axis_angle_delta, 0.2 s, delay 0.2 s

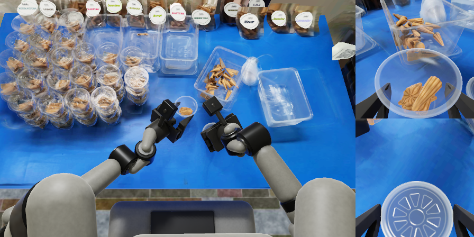R 379 -98 13, 41 27 -87, 54 -84 0, 71. L 432 -6 49, 67 -71 -23, -72 -69 0, 55. Camera 42 36 869, 41 -2 -91, -2 -100 2

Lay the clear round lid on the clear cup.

right position: -0.2 -0.1 -0.4; rotation: -0.76 0.65 -0.03 0.7; gripper: 6.2
left position: 0.0 0.0 0.0; gripper: 5.0
